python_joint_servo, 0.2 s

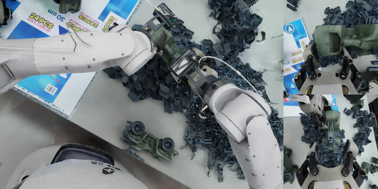R joints -39 -35 49 -120 -32 -17 67, 474 -126 222, 59 50 -63, 80 -43 41, 81. L joints 24 -72 -21 -92 30 36 -64, 534 -26 154, 57 -30 -77, -47 -88 -1, 76. Camera 143 55 882, 29 -13 -95, 29 -93 22
right.servo_j([-0.689, -0.614, 0.860, -2.100, -0.557, -0.299, 1.168])
right.gripper.move(0.081)
left.servo_j([0.423, -1.256, -0.373, -1.599, 0.528, 0.621, -1.122])
left.gripper.move(0.076)

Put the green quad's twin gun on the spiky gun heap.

right.servo_j([-0.658, -0.616, 0.874, -2.121, -0.520, -0.283, 1.208])
right.gripper.move(0.041)
left.gripper.move(0.036)
